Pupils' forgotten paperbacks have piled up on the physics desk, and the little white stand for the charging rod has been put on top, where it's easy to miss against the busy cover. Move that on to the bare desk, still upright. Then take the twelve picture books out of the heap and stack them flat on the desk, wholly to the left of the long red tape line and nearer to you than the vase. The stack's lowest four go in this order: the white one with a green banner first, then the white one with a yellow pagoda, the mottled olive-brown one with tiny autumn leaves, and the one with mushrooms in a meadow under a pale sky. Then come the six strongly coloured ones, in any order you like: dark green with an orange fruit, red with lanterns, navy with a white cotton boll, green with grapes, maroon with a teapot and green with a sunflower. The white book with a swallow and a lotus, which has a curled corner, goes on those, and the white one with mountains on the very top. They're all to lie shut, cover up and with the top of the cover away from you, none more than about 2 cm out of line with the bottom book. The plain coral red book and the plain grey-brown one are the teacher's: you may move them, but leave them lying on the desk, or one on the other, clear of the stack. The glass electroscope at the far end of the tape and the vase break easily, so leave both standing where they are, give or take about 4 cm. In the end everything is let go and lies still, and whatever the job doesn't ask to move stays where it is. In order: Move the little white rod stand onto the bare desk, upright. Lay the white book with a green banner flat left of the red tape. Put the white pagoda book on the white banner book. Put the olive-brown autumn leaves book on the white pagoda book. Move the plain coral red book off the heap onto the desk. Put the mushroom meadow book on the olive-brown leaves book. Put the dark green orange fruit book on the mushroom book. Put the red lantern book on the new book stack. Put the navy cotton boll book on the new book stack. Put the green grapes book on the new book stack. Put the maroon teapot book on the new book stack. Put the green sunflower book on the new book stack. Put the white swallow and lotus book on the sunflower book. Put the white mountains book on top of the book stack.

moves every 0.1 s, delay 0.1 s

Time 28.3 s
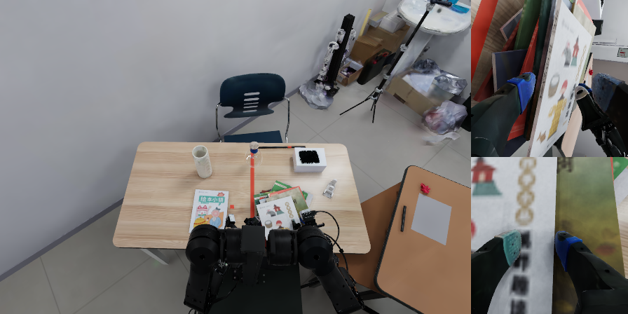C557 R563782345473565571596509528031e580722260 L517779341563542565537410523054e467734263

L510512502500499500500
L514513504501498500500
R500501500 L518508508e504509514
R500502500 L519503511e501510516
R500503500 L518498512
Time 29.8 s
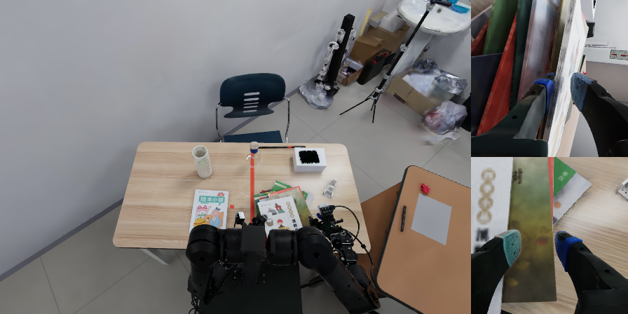C557 R584772347480570568597505524031e588714261 L528779346563536569532407519009e466738270

R526496515498505494500 L490472506501500498492
R512499508499503498500 L483465511501500499494
R506500504 L478464513
R503500502 L467471516502501501500
R503500502 L459481516503504502500
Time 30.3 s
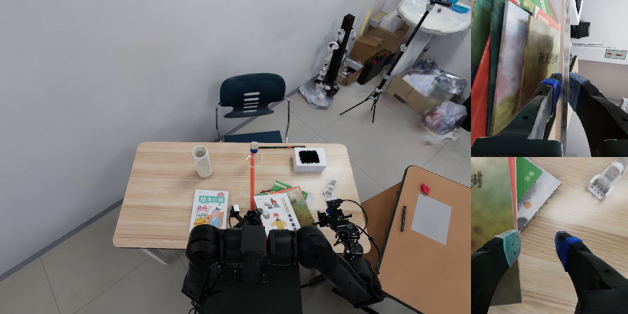C557 R590771350485572567598501520031e590714265 L520764351566535567530407519005e461737270

R502500502 L447496517502505505496e481497505
R502500502 L444498519504506506496e484498507
R502499502 L442500520504505505496
R502499502 L442502518503506505496
R502500502 L441502519503505506496e502509519
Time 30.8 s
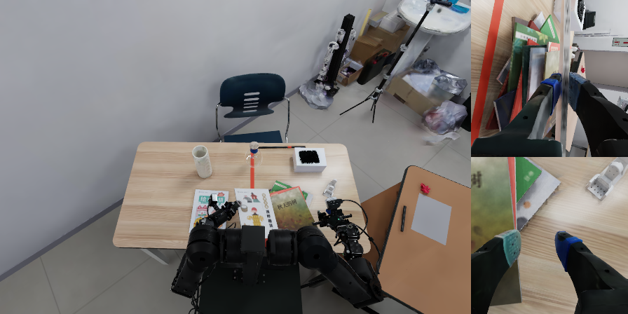C557 R590771350485572567598501520031e590714265 L494766359570539559541409512005e453736275

R502500502 L441500521503504505496
R502499502 L444498522503504503496
R502500502 L443498522503505504496e493507538
R502500502 L442498522504504505496
R502499502 L443498523504504505496
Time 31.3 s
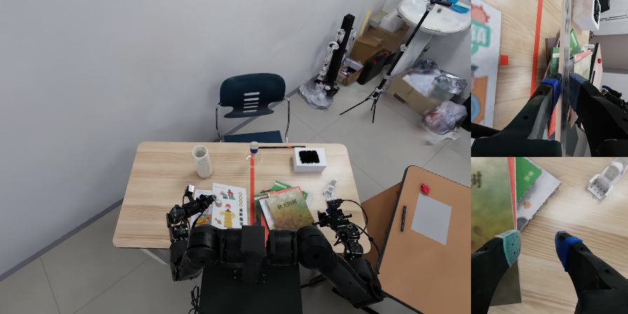C557 R590771350485572567598501520031e590714265 L467768367573544553549413505005e450739288

R502500502 L451505518503503508496
R502500501 L460511515503501511496
R502500501 L477512509502501511496e497497516
R502500502 L488511504500500508496e503501509
R502499502 L497503504502499503496
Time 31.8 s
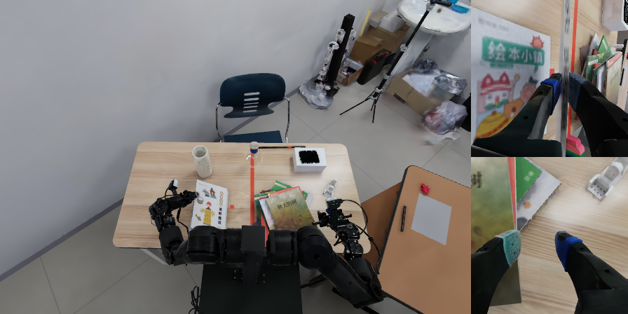C557 R590771350485572567598501520031e590714265 L450774372566556550564423501005e445736299

R502499502 L501500503
R502500501 L502498502
R502500501 L502498502
R502500501 L501499501
R502500502 L501499501
R502500502 L501499501
R502499502 L501499502
R502499502 L501498502
R502500502 L502499501
R502500501 L501498501
R502499502
R502500502
R502500501 L501503502500500499507
R502499502 L501507502
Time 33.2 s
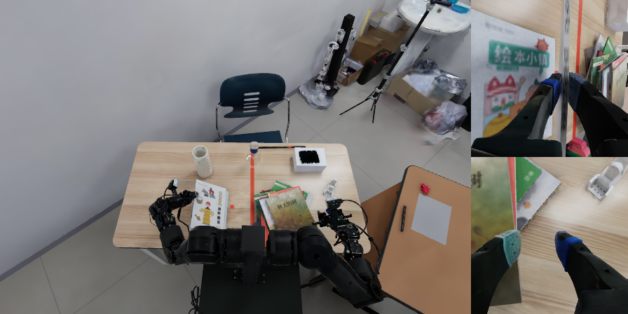C557 R590771350485572567598501520031e590714265 L450775373566555551564423500005e445737300

R502499502 L500514504500499500500
R502500501 L499519505501499502500
R502500501 L495524503500500506500
R502500502 L490527502500500510500
R502500502 L488531499499500514514
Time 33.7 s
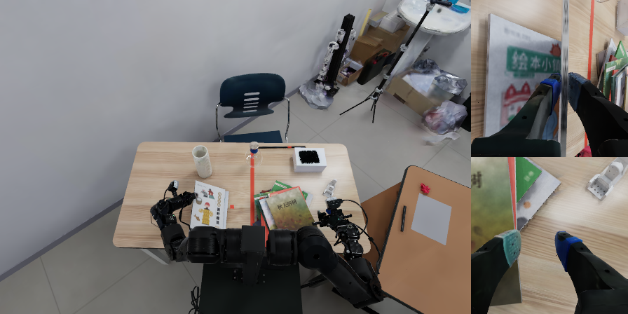C557 R590771350485572567598501520031e590714265 L447782375562557554568427499007e446737303

R502499502 L489535496497501516500
R502499502 L493533496497501514506
R502500502 L496530499499501513500
R502500501 L501520500499501509514
R502499501 L503515496497501505512e496498497
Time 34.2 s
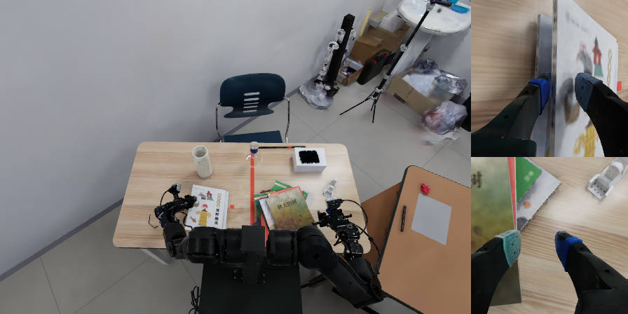C557 R590771350485572567598501520031e590714265 L441796375545571554585447500026e446737304

R502499502 L508504497499501501525e494498494
R502500502 L505499496499501501518
R499500503501500500500 L501496496499501501527
R496500505502499501500 L499495497499501501519
R484505511504495503500 L495488497499501501524
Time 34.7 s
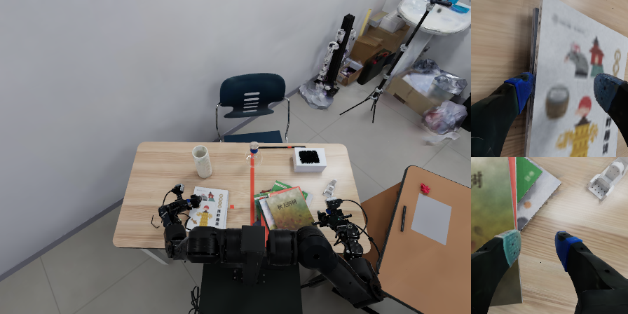C557 R589772351484572567598502520031e590715266 L444796375545572553585447500066e445736302

R474508516506492505500 L492480498500501501515
R480507513504493504500 L492484498500500501508e488493491
R485513510503496503500 L503484493499499499505e490495483
R485522509503497502500 L514480487498499498500
R489521505 L526485483498499495496
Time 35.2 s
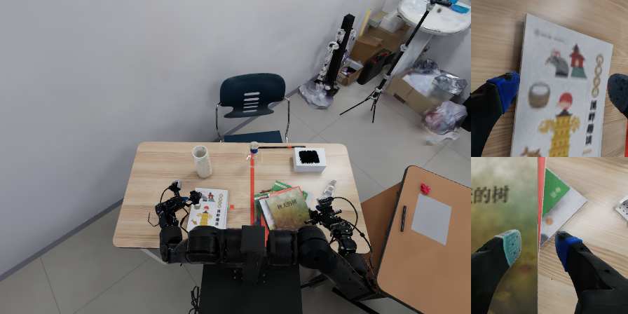C557 R580776356473567569595507531031e590719270 L445787375546570555583445501083e442735298

R497514504 L531494480498497493495
R502510504 L536500478498497492500
R498507502 L539500479498497491495
R496505500 L538499481498496491495
R495503500 L538499481499496491500
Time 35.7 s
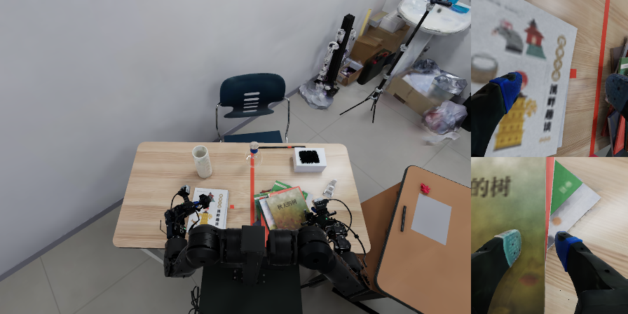C557 R577782357471566570594508532031e588723272 L461782367551565556575435507075e447737285

R496502500 L525500486499498494500e520506485
R493503498 L524501486498497494495e521505485
R489504496 L529498486499496493495
R486504494 L537498483499496491500
R491504495 L526501486498498494500
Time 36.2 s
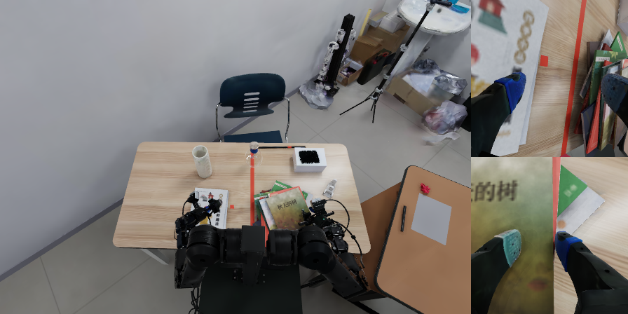C557 R575782357473565571595506530031e587724271 L475780361555559559566426512071e456739277

R490504494 L526500486498497494495
R488504493 L530498486499496493495
R484505492 L539497482499496491495
R489504494 L526500486498498494500
R489504494 L526500486498498494494
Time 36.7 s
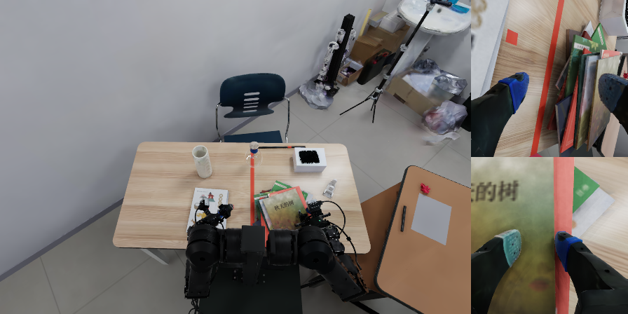C557 R570783355473565571595507531031e585724269 L488779354558553561557419516064e464738269

R488504493 L530498486498496493494
R485505492 L538497482498496491500e508490482
R489504493 L525499487499498494500e496492488
R489504493 L525500485498499494495
R488504493 L526499486499497494495
